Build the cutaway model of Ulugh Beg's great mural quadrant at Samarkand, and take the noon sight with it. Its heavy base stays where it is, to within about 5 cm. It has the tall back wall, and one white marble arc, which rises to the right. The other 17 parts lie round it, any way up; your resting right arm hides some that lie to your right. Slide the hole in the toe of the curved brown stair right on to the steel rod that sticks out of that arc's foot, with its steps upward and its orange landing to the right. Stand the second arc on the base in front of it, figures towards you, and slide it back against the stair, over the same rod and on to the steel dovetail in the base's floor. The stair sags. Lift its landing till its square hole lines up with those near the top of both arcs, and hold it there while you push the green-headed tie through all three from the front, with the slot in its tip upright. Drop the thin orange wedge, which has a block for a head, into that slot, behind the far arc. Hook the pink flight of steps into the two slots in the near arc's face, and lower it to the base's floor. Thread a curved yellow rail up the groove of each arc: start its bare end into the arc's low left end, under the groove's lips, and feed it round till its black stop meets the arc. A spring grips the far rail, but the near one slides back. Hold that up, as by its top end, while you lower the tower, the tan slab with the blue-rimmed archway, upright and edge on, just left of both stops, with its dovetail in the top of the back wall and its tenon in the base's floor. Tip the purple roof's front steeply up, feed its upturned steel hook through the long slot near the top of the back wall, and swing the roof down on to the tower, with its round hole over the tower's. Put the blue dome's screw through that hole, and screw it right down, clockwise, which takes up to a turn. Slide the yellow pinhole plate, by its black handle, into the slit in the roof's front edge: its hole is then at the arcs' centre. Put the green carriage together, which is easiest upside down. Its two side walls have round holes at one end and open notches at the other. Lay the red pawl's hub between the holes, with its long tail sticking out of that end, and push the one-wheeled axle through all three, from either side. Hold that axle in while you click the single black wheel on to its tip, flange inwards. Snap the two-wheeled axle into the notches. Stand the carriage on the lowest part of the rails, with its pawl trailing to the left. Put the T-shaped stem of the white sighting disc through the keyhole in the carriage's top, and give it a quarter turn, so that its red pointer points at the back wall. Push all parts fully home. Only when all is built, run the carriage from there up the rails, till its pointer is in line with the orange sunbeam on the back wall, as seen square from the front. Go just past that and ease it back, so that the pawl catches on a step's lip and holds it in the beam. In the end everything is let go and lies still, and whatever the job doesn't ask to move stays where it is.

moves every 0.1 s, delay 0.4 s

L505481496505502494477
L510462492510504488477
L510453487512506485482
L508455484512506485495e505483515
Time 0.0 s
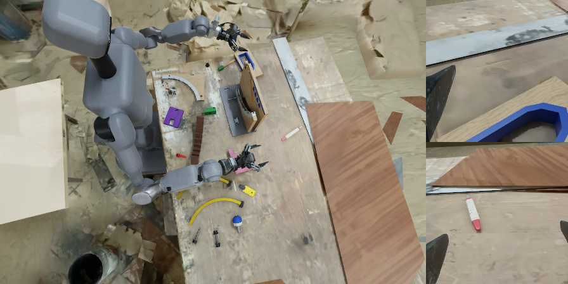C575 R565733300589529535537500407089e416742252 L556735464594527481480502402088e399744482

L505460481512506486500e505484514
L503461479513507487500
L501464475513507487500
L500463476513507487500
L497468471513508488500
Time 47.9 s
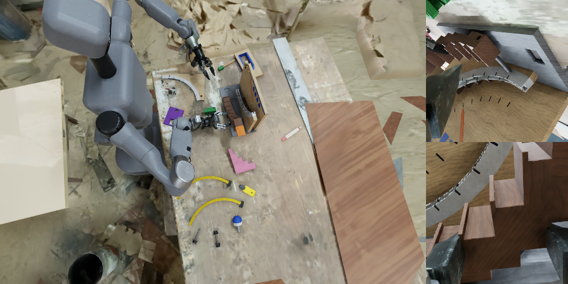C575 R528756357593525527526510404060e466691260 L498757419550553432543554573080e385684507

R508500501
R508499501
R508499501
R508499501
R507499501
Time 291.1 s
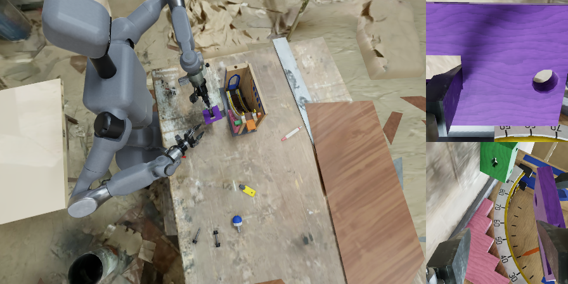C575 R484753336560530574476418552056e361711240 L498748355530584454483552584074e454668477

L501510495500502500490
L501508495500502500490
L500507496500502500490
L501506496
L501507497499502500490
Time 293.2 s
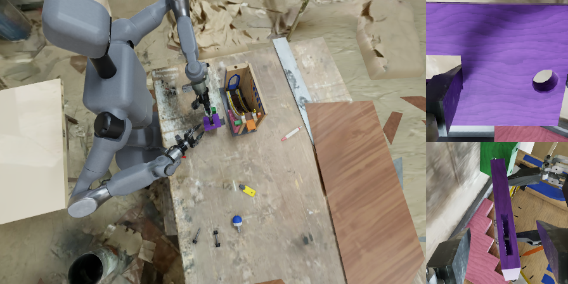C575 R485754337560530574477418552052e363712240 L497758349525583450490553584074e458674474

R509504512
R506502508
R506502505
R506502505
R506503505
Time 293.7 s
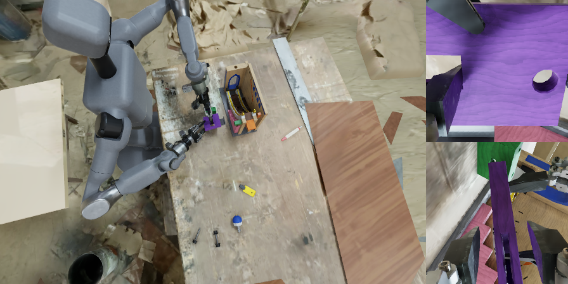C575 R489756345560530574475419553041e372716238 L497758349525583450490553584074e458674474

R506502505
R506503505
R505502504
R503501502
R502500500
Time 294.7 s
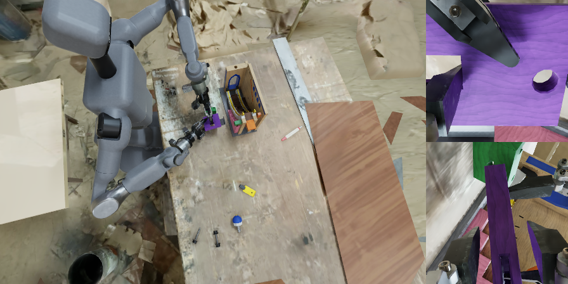C575 R493757349560530574475419553041e378721238 L497758349525583450490553584074e458674474

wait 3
R501500499500501500460
R501500499500501500460
R500500500500500500470
R500500500500500500485
R500500500500500500485
R500500500500500500485
hold
hold
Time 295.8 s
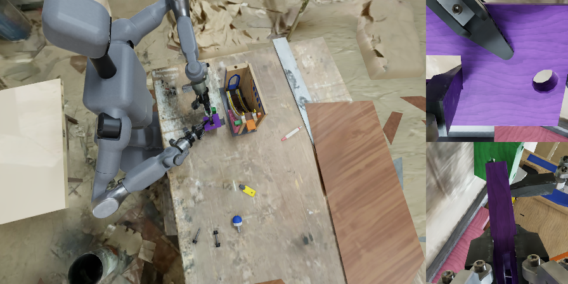C575 R493757348560530574476419553016e378721238 L497758349525583450490553584074e458674474

hold
hold
L501500500500500500514
L501500500500500500514
L500500500500500500513
L499501500500501500505
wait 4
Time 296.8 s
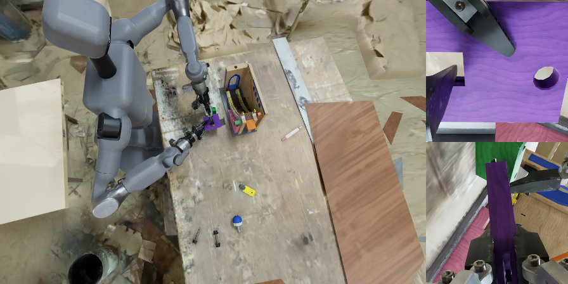C575 R493758348560530574476419553016e378721238 L498757349525583450490553584087e458674474

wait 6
L497492506
L495483511
L496473516499499500500
L497469519497498500500
L499474517497497500500
L502477518494496501500
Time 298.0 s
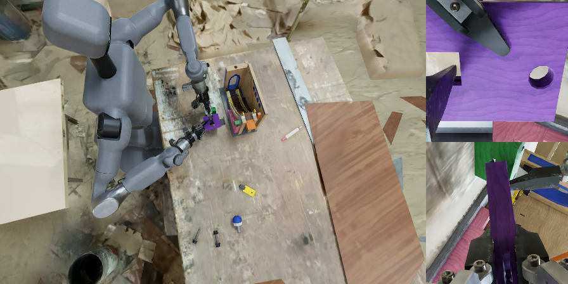C575 R493757348560530574476419553016e378721238 L497755352525583450490553584087e455673477

L505476522492495502500
L510474527491493501500
L506483514494496500500
R504494504501500505490 L504484515494497501500
R509488508503501510490 L504479520491496503500
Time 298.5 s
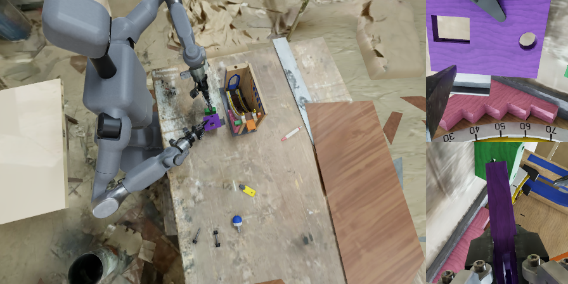C575 R493757348560530574476419553016e379722238 L497743362526580445483560579087e444670487

R514481511503502510490 L509475528490493502500
R509487507502501505490 L506484517494496501500
R507484510502499505490 L505486518494497501500
R507482513502499510490 L506483524492496502500
R511473516502499510490 L511480532492493503500
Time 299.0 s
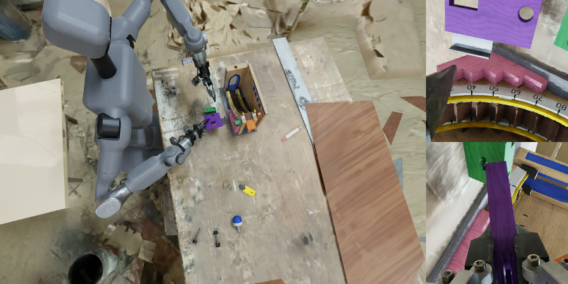C575 R495754351558535574488414550016e383723238 L501733373529572437475569568087e430673497

R508480511501499505490 L507487518495496502500
R509479511502499504490 L508489520495496501500
R510476514503500509490 L508488527494496502500
R515467516503500509490 L512487536493494502500
R512477510501500504490 L507491521496496501500
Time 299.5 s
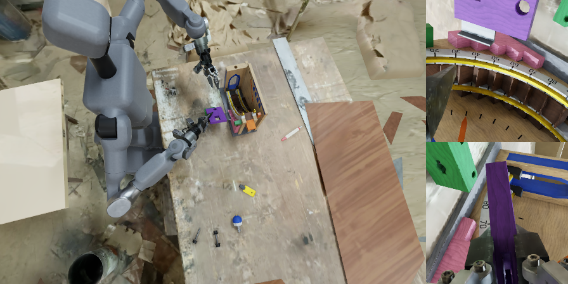C575 R498745357552539576499411546016e396727239 L504726384531566432468575558087e417675503

R514477510502500504490 L508493521496495501500
R514476513503501508490 L508492526495495502500
R519467516503502508490 L513491536494493502500
R513478511502501504490 L508495522496496501500
R514478512502501505490 L509495522496495501500
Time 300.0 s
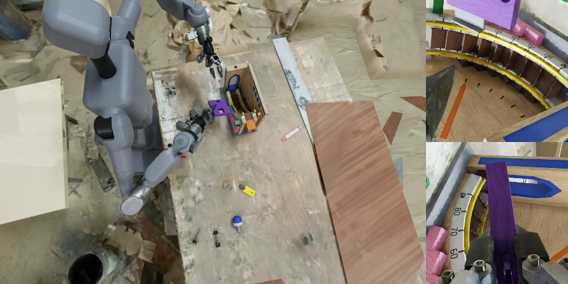C575 R502735363545543578513410542016e411730242 L507722396534561428462579549087e408677505

R516478514503502510490 L510494526494494502500
R520469518504503510490 L514493536493492502500
R514479511502502505490 L509497522496495501500
R511481513501502506490e530494514 L510497522496495501500
R513482516501503510490 L512495526495494501500
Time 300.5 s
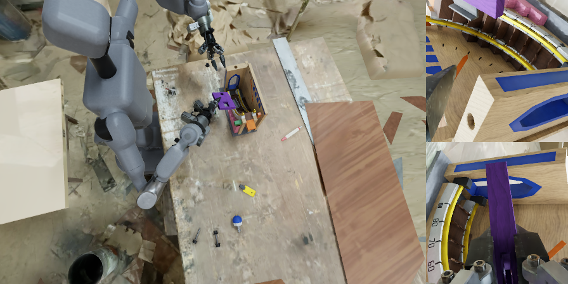C575 R508723370541546579528411537016e428733250 L512718410540555426456582537087e401679507

R516474521503503510490 L516494536494491502500
R511483513502501506490 L510497521496494501500
R510484515501502508490 L504500508
R513482520501504513490
R512478522502503510490e533476516
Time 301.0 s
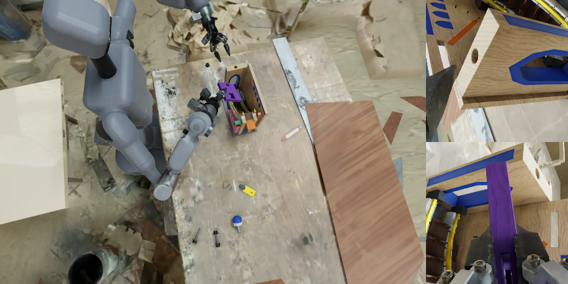C575 R514712378537549579544416531016e446731260 L518715423547549427451584524087e396680507

R512479523501503511490e532470514
R513482524500505514490
R510484520500503510490
R506487520500502510490e522475515
R506490520500503512490e520472513
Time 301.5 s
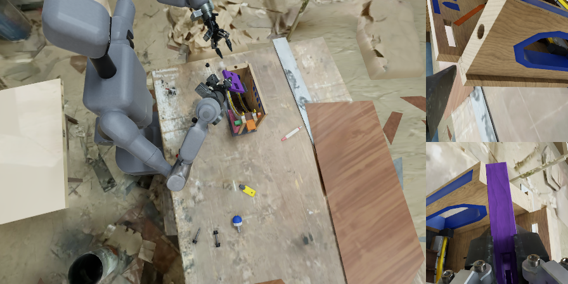C575 R519704387532553578560425526016e461724270 L519715426548548427450584522087e395680507

R508489520499503510490
R506493512499501506490
R506498509500500504490
R508502507500501504490e505486499
R508503508500501504490e505483497
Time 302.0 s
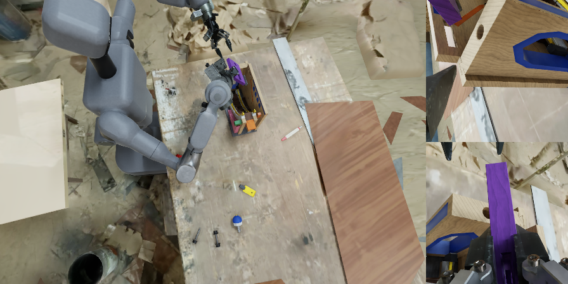C575 R522697398525558577576438522016e472713277 L519715425548548427450584522087e395680507

R510503503499501503490
R509503503
R506503505499500502490
R505502505499500503490e504489501
R506502505500500503490e503487499
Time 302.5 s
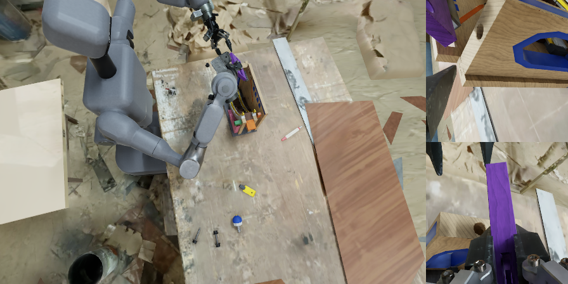C575 R525696402522560577580443521016e475707280 L519715425548548427450584522087e395680507

R507501501
R504502498
R502500498
R502500498
R501500498
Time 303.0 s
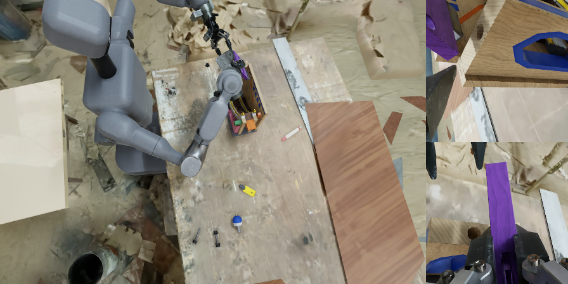C575 R527697405519560578582447522016e477704281 L519715425548548427450584522087e395680507

R501501498
R501501498
R501501499
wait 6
R502499500
R503498501
R502498501
hold
hold
hold
hold
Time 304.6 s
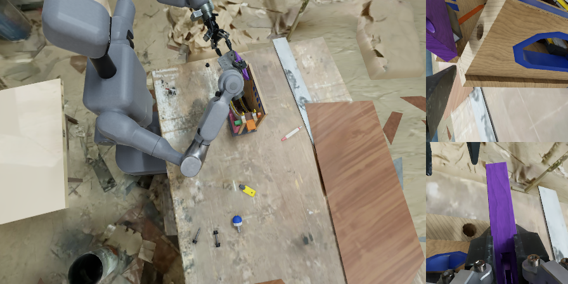C575 R529697404519560577582447521016e477703281 L519715425548548427450584522087e395680507

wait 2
R500499501
R501497502500499499490
R503497502
R504497501
R504499501e501490496
R505499502e501489496
R508499499
R509498499
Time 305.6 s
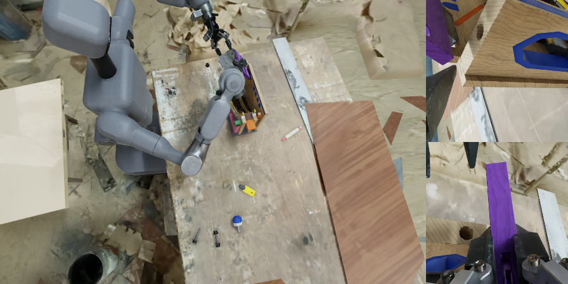C575 R529696405519560577581446522016e477702282 L519715425548548427450584522087e395680507

R500500500500500500490
hold
hold
hold
hold
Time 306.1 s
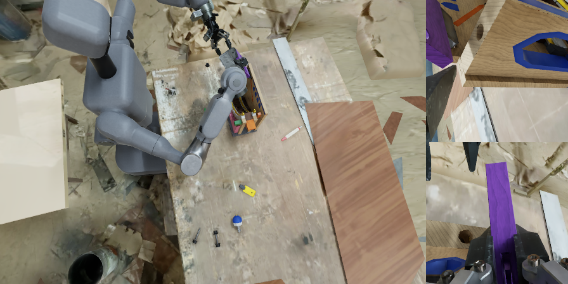C575 R529695406517561577581447524016e478699282 L519715425548548427450584522087e395680507

hold
hold
hold
R500499498
R499499495501502500490
R499499496
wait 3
R501500502
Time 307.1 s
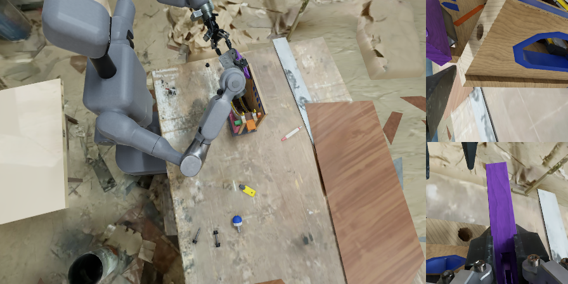C575 R529695405519560578582446522016e477699281 L519715425548548427450584522087e395680507

R502500503499500499490
R504499503
R504498503
R500500500
R500500500500500500490
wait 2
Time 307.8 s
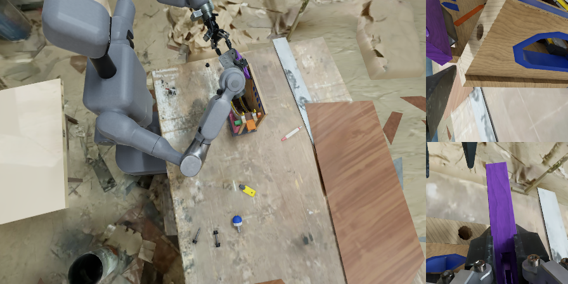C575 R529695405519561577582447522016e477699281 L519715425548548427450584522087e395680507

hold
hold
hold
hold
R498500499
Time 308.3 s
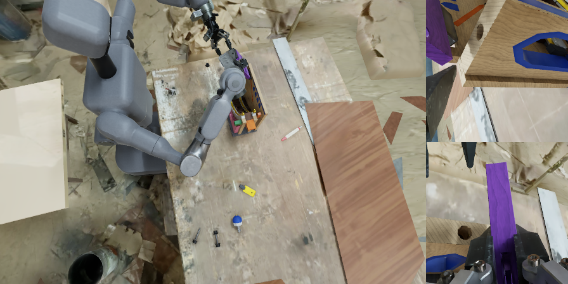C575 R529695405519561577582447522016e477699281 L519715425548548427450584522087e395680507

R497501498501500499490
R497501498
R499501498
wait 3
R503501499
R505501499
R506500500
R505500501
R505499502
R505498502e502489499
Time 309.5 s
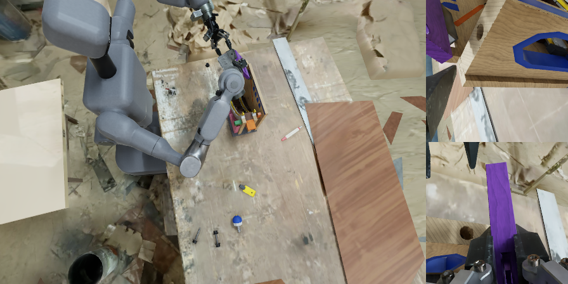C575 R529696404519560578581446522016e477700280 L519715425548548427450584522087e395680507

R503498501500500497490e499492495
R502499500501500494490
R499500500502500493490
R497501499502500492490
R496503499502499492490
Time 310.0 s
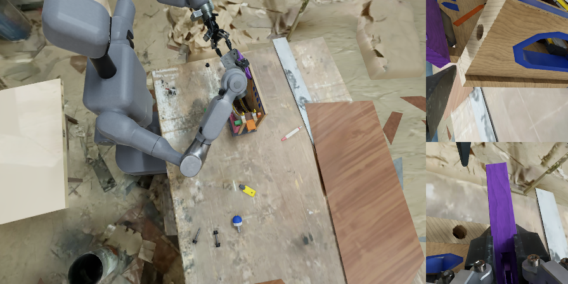C575 R531696405520560578581445521016e477699280 L519715425548548427450584522087e395680507

R496503499502499492490
R497503499502500493490
R497503499502500493490
R497502499502500493490
R497502499502500493490
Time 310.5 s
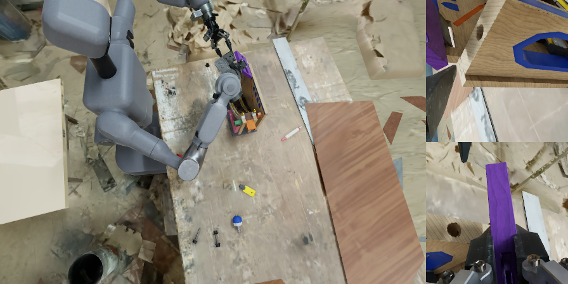C575 R530697405527554580573434520016e474702276 L519715425548548427450584522087e395680507

R497503499502500493490
R497503499501500494490
R498501499501500496490e496499493
hold
hold
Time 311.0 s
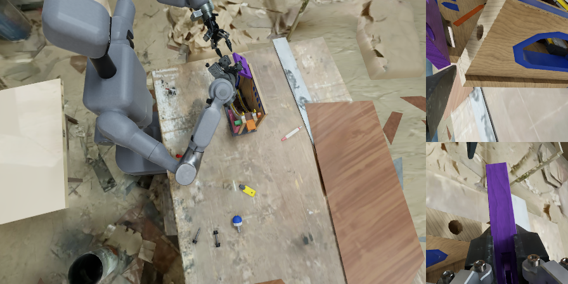C575 R529699404533548581565426518016e471706272 L519715425548548427450584522087e395680507

hold
hold
R498503501501500494490
R495507501503500487490
R494510500504500484490
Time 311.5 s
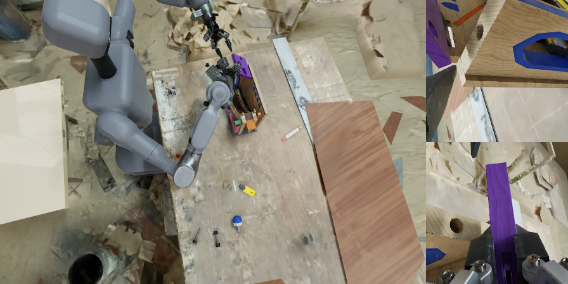C575 R528700404534546582562424517016e468708268 L519715425548548427450584522087e395680507

R494510500505500484490
R494511500505500485490
R494511500505500485490
R495512500504499485490
R495512500504499485490
R495512500504500486490
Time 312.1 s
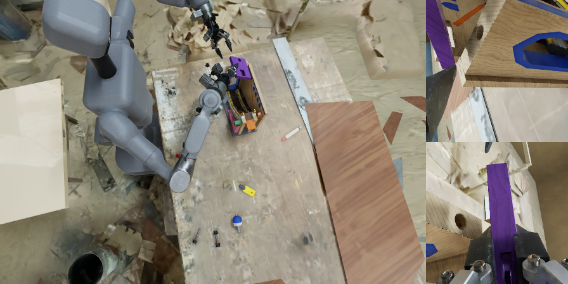C575 R526705404545531584541409512016e462714263 L519715425548548427450584522087e395680507

R496511500504500488490
R496510500503499491490
R497509500503499492490
R498508500502500493490
R498508501502500493490
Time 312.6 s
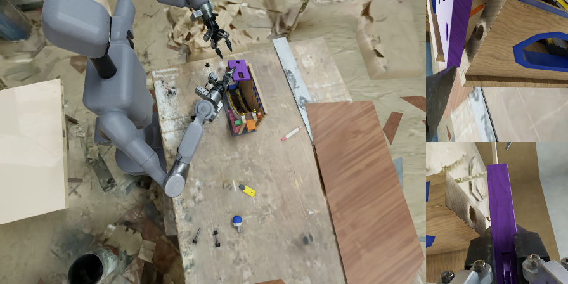C575 R525711404550513585515401506016e454720258 L519715425548548427450584522087e395680507

R498508501502500493490
R498506501502500496490
R498503501
R499502501
hold
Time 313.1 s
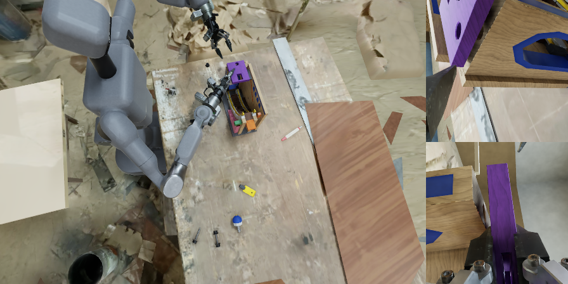C575 R525715404551502586501400502016e451723257 L519715425548548427450584522087e395680507

hold
R499501501500500500514
R499501501500500500514
R500501501500500501512
R500502501500500501505
hold
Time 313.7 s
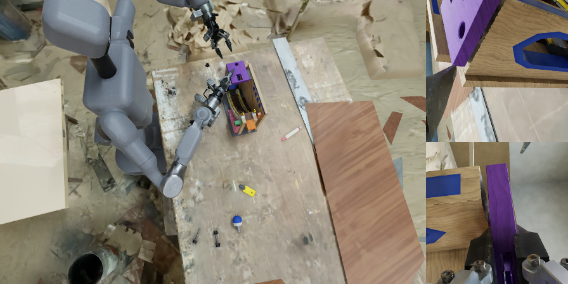C575 R525715404551501586500400501017e450724257 L519715425548548427450584522087e395680507

hold
hold
hold
hold
hold
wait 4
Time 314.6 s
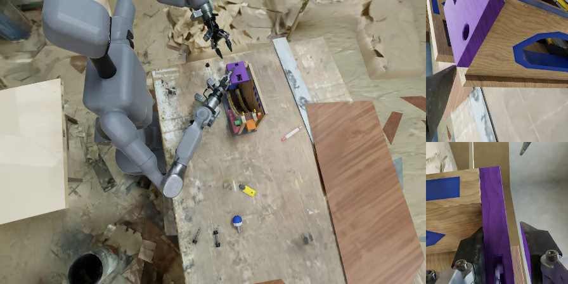C575 R524715404551501586500400501029e449724256 L519715425548548427450584522087e395680507

R494500490
R488500480
R487499470499500500500
R489498465499501501500
R492497467500502502500
R498498467499503503500
R505498465498505505500
R510497462497506505500
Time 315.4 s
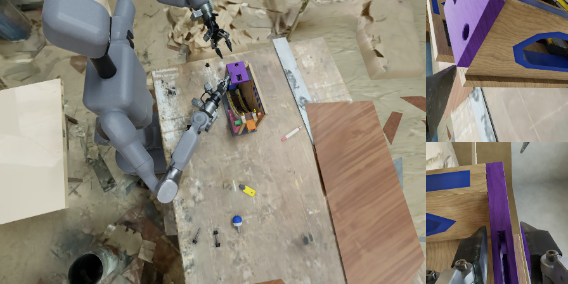C575 R520715394552502586502400502029e443720249 L519715425548548427450584522087e395680507

R506497474498504503500
R504498474496503503500
R503499469494503505500
R506496461493505505500
R504495473496503503500
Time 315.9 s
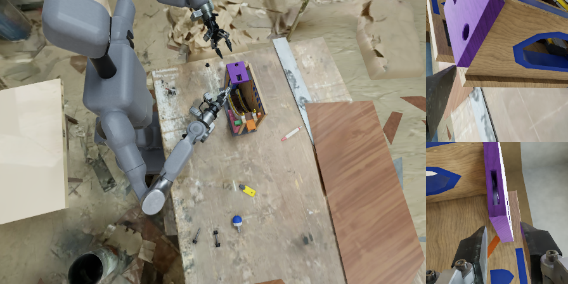C575 R522715378558509581509401504029e433710239 L519715425548548427450584522087e395680507

R501497474494503503500
R500501468491503505500
R501498461489504505500
R501496475493503502500
R500497476493502502500
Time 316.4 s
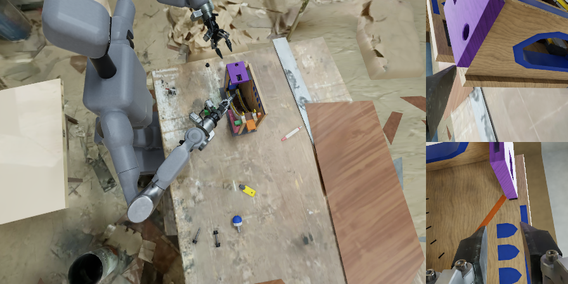C575 R523716364560522577520403513029e426701233 L519715425548548427450584522087e395680507

R497504470489502505500
R500501466488504504500
R502499466489504503500
R502502465489504504500
R503502463489505504500
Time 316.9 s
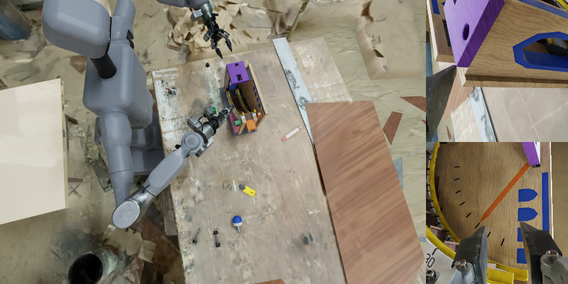C575 R523718349561541568530409528029e419692230 L519715425548548427450584522087e395680507

R504502463490505504500
R504502463491505504500
R505502462491506504500
R504500474494504502500
R504500474494504502500
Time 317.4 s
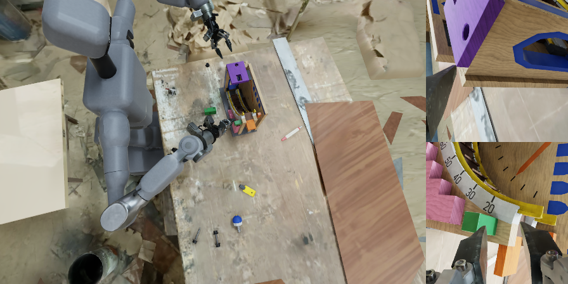C575 R523721331561558554540419543029e414687228 L519715425548548427450584522087e395680507

R503504467493505504500
R505503462493506504500
R505500474495504502500
R505501474495505502500
R504504469494506504500
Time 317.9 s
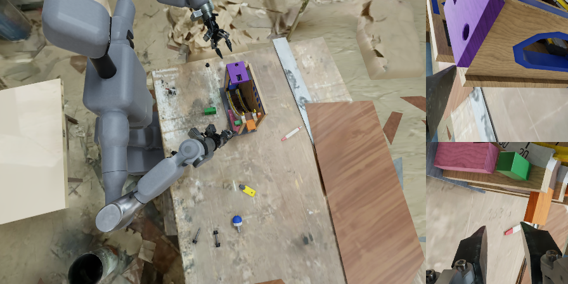C575 R524723316560569540549428549029e412685228 L519715425548548427450584522087e395680507

R504505463494507505500
R504501475497504503500
R504503475497504503500
R503506468495506504500
R504507463495507505500
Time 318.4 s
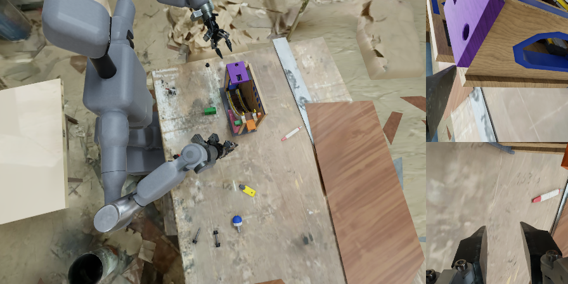C575 R526726300558577526559438551029e412685228 L519715425548548427450584522087e395680507

R503504476497505503500
R503506476497505504500
R502510470496506506500
R504511465495507506500
R503507477497505504500
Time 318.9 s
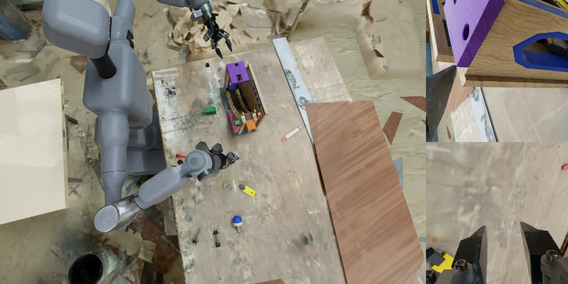C575 R527729286554582516568446549029e412685228 L519715425548548427450584522087e395680507

R502508478497505504500
R502511470496506506500
R502513466496507507500
R502508477497504504500
R502509477497504504500
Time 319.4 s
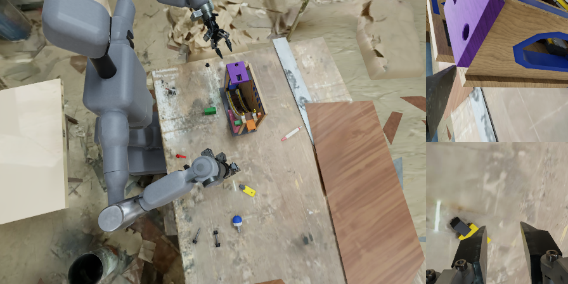C575 R528733273547588504577456546029e415687228 L519715425548548427450584522087e395680507

R501512471496506507500e512509504
R502515466495507508500e516510505
R503510479497504505500
R501509478497504505500
R501510471496506506500
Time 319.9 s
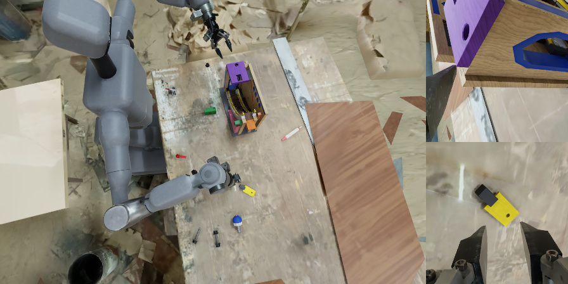C575 R528739258537593493586468540029e419689229 L519715425548548427450584522087e395680507

R501513466495507507500
R501508476496505505500
R501506474495505505500
R502507469495506506500
R501509464494506507500
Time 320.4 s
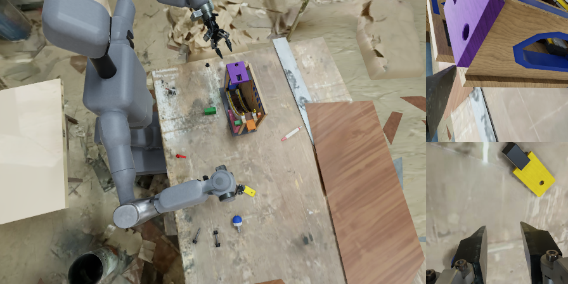C575 R529745244526595483592481533029e425690231 L519715425548548427450584522087e395680507

R501505474496504505500
R502504479497504503500
R502504480497504503500
R502504481497503503500
R502503485497502503500
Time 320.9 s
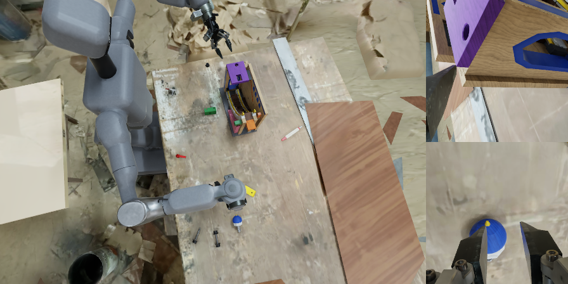C575 R529749231514595473596493526029e431684233 L519715425548548427450584522087e395680507

R501502488498502502500
R501502491
R501501492499502501500
R501501492
R502501493499501501500
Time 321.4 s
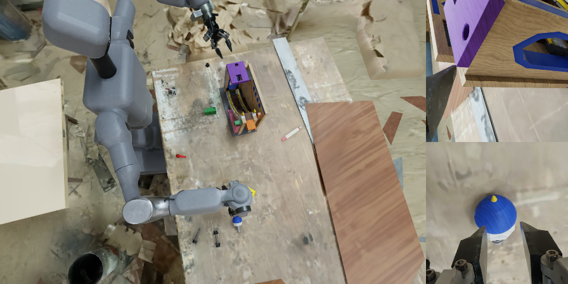C575 R530751223508595468598499521029e435682235 L519715425548548427450584522087e395680507

R501501492499501501500e505490503
R501501495e504488502
R501499496
R501498499
R502499501
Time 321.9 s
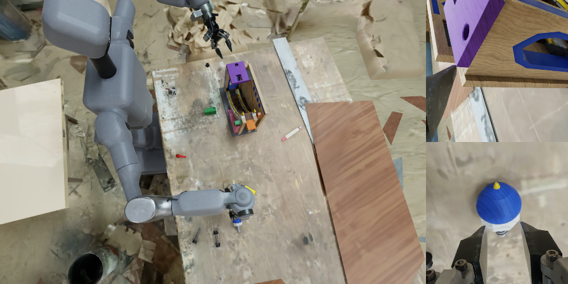C575 R530752220505594467598501519029e436681235 L519715425548548427450584522087e395680507

hold
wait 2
R500506499502502492540
R499513498504504484540
R492518494504504482536
R491518496504504483517
